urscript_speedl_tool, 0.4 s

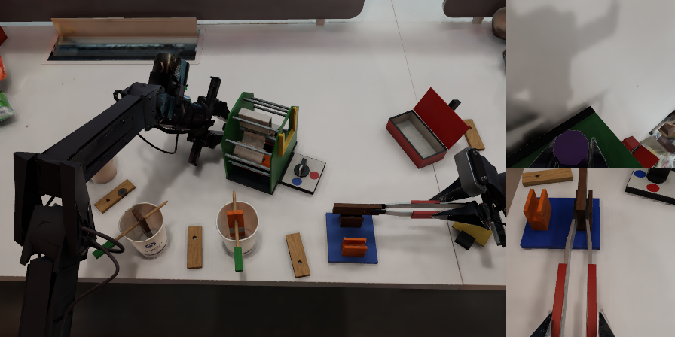R 292 645 358, -81 58 3, 4 1 100, 26. L -68 670 565, 61 72 34, 32 -61 73, 18. Camera 711, -3 82 57, 100 4 0

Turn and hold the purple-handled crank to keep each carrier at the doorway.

speedl(in_tool([-0.015, 0.001, 0.011, 0.00, 0.00, 0.00]), a=5) # right
rq_move(218) # right
speedl(in_tool([0.000, 0.000, 0.000, 0.00, 0.00, 0.00]), a=5) # left
rq_move(228) # left
